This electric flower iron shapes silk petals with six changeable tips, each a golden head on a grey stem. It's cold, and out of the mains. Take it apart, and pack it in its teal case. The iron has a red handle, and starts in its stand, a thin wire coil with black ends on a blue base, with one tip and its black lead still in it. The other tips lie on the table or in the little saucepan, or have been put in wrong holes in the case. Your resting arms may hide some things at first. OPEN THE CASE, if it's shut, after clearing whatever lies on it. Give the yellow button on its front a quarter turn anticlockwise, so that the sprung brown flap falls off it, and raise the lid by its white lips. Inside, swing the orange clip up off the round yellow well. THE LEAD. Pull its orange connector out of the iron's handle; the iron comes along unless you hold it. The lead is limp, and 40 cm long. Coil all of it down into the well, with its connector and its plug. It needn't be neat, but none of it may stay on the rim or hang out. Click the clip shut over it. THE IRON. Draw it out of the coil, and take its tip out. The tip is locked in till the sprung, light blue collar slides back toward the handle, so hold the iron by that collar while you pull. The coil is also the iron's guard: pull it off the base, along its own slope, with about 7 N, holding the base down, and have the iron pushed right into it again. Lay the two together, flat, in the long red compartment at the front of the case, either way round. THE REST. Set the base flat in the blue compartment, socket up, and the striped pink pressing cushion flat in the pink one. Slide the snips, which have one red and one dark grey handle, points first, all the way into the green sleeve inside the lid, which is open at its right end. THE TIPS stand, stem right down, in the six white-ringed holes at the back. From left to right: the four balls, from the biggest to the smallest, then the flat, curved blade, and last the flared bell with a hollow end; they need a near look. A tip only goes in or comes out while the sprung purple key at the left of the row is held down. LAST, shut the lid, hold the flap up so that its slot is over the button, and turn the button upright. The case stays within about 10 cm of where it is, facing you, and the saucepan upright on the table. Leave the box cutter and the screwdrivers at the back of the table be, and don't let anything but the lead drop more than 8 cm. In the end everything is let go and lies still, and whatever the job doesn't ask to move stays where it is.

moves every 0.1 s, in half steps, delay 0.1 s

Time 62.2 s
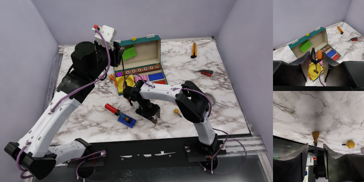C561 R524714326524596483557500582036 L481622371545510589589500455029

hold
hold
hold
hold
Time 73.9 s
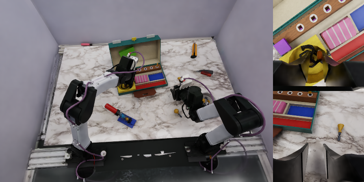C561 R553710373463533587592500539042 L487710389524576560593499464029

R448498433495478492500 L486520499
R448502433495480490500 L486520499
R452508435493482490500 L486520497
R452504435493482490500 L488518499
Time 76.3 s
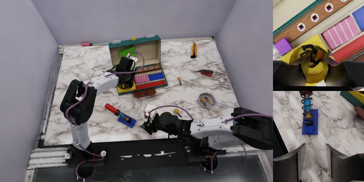C561 R506707322419543540545500590050 L487711389523576561594500465029

R473478490502496504500 L492514499
R473478488502496504500 L492514499
R475480490 L492514499
R479482491 L492514499
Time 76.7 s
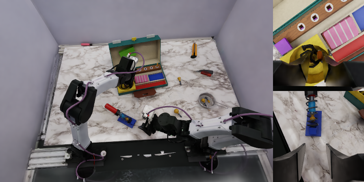C561 R504707320418542538542500591050 L487711389523576561594500465029

R482482495 L492514499
R486482499 L492514499
R488482503 L492514499
R488482503 L492514499
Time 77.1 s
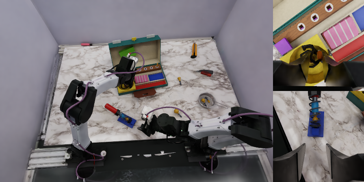C561 R503706319417542537541500591050 L487711389523576561594500465029

R488482503 L492514499
R490484501 L492514499
R494490500 L492514499
L492514499
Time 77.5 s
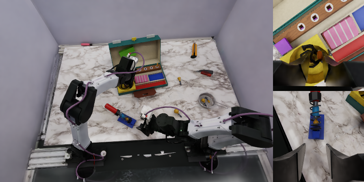C561 R501705319417541538542500591050 L487711389523576561594500465029

L492514499
L492514499
L492514499
L492514499
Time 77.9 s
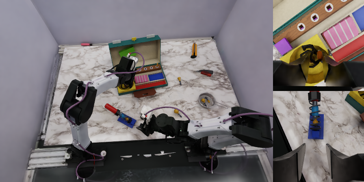C561 R501705319418542539543500590050 L487711389523576561594500465029

L492514499
R498496500 L492514499
L492514499
L492514499
L492514499
L492514499
L492514499496500500514
L492514499496500500510
L492514499496500500509
L494510494
L500500494
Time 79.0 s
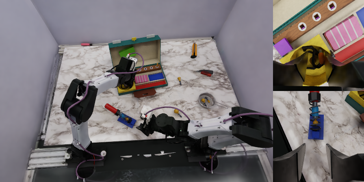C561 R501704319418541539543500590050 L485713390522577560594500465038

L504494496
L499472488496502500500
L495452482494502502500
L490424475498504502500
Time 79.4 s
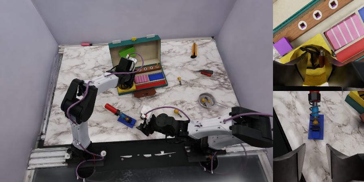C561 R501704319418541539543500590050 L485714389521578559594501465038

L490392475506504498500
L484372467514506495500
L479372459518506493500
L470396444516506493500
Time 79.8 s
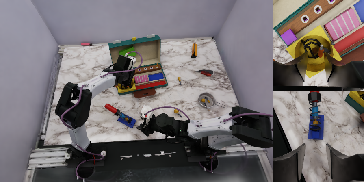C561 R501704319418541539543500590050 L483704385522578559593501463038

L461426430510504495500
L462448434506502498500
L464452444506500498500
L478462465
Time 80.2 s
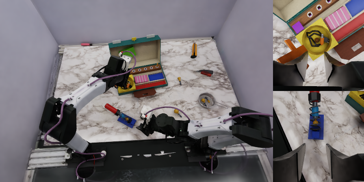C561 R501704319418541539543500591050 L478692376525573564592501462038

L487476479
L493486488
L495494488
L495494490
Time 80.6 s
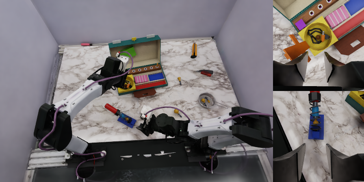C561 R501704319418541539542500591050 L476689374526571565593501462038

L495492490
L497490492
L498490494
L500492496
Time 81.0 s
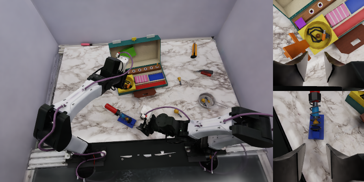C561 R501704319418541539542500591050 L476689373526572565593501462038

L500496500
hold
hold
hold
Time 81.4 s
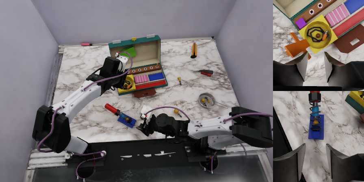C561 R501704319418541539542500591050 L476688373526571565593501462038

hold
hold
hold
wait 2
R475492516500506506500 L485494483496504500462
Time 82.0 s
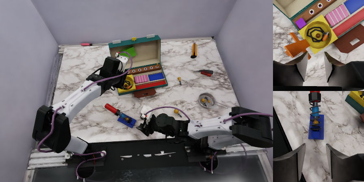C561 R501704319418541539542500591050 L476688373526571565592501462038

R450484529503516510500 L472488464494506502462
R448484531503518510500 L469486460494506502476
R456506525500514506500 L461468454496508502500
R469526514500510500500 L455456453498508500500
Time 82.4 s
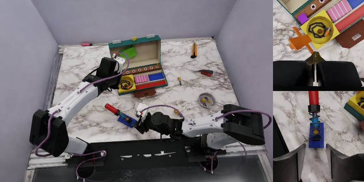C561 R494702322417538542545500589050 L472687370526573563592500461000

R476532508 L457464457498508500500
R486540503498504494500 L447468483504506500500
R496540500498502494500 L443480510508506499500
R498534498 L451494519506506500500
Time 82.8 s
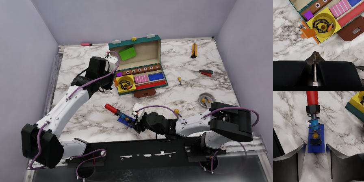C561 R491706324419539543547500588050 L464680366528571565592500460000

R498536498 L464516536504504500500
R496534500 L485530553506506500500
R496530500 L494536563506506500500
R496532500 L496554566504502500500
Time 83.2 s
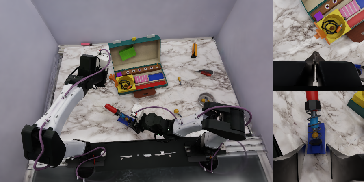C561 R490710324419540543547500588050 L457681371527570566592501461000

R496532502 L496558566504498500500
R498526502 L505558554504498498500
R500520500 L513560543502496498500
R502512500 L526534526498496500500
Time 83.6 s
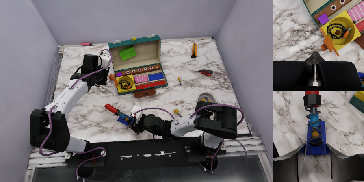C561 R490713324419540543547500588050 L456691378526571565593501462000

R502510500 L539508517498494500500
R504512500 L558484522
R506514500 L572468531506496498500
R506514500 L577472541510496495500
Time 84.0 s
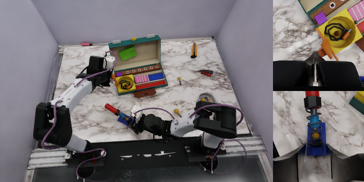C561 R489713324419539543547500588050 L461694379525573563593500463000

R506512500 L575486541510494495500
R504508500 L571508540508494495500
R504504500 L571516541510494495500
R504504500 L567522540510494495500
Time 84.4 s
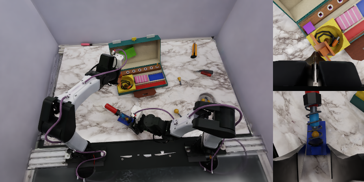C561 R489714324419540543547500588050 L471696381526573563592500461000

R504504500 L561522538512494495500
R504504500 L544510535512494495500
R504504500 L536510528510496495500
R504504500 L529512522506498498500
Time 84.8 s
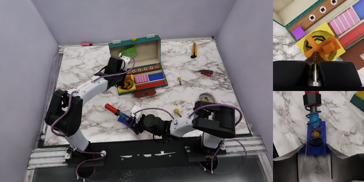C561 R489714324419540543547500588050 L478701383527573564592500461000

R504504500 L527520516
R504504500 L525524512
R504504500 L521524511
R504504500 L517522511
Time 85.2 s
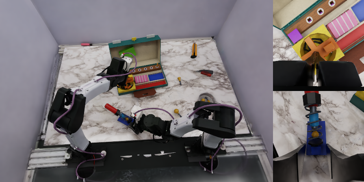C561 R489714324419540543547500588050 L480703385527572564592500461000

R504504500 L513526509
R502504498 L510526505
L510528503
L510528503
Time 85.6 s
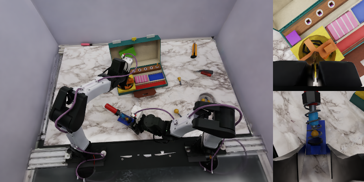C561 R490715324420541543547500588050 L481705385528571565592500461000

L510526503
L510526501
L508526499
L508524497
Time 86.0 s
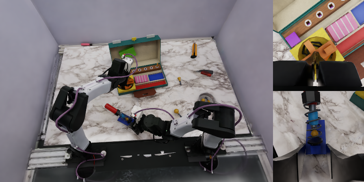C561 R490715324420541543548500588050 L481706386528570566592500461000

L506522498
L506520498
L506518498
L502518496
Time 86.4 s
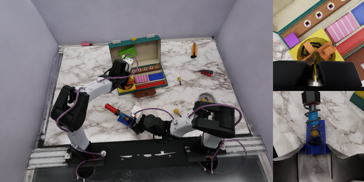C561 R490715324420541543548500588050 L482706387528569567592500462000

L497518492494500502500
L495518490492500503500
L495516490492500503500
L495516490492500503500
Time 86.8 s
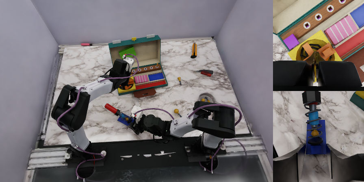C561 R490715324420541543547500588050 L483706387528568568593500462000

L495516490492502503500
L495516490492502505500
L495516490492502503500
L495516490492502503500
R500498500500500500460 L488506463484508507500
R500498500500500500460 L480494437477516512500
R500498500500500500462 L477472419475528514500
R500498500500500500479 L476446407475538514500
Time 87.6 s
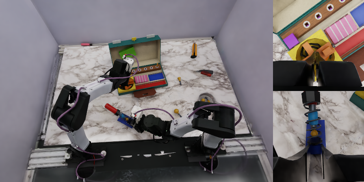C561 R490715324420541544548500588022 L482706385528570565592500461000

R500500500500500500479 L479434419481540509500
R500500500500500500479 L486408437492540503500
L493378456504538496500
L498358474513536491500
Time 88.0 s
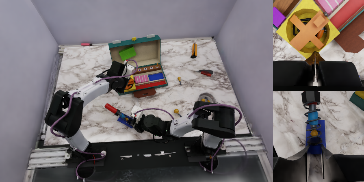C561 R490715324420541544548500588022 L479707370530584545584499447000

L503344478519536487540
L502346472521538487540
L500362468519536487540
R498498494500486500490 L497374454521536487526
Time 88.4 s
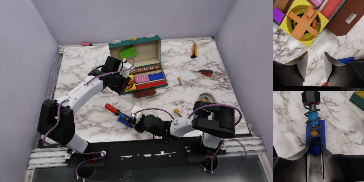C561 R490715324420541544548500588022 L477694364538584540576497435040

R497498490502474500490 L494386440521538487522
R495498488502468500490 L494398442521536487512
R497498478502458500490 L492416432519536489500
R498500472502452498490 L487440423515536489500
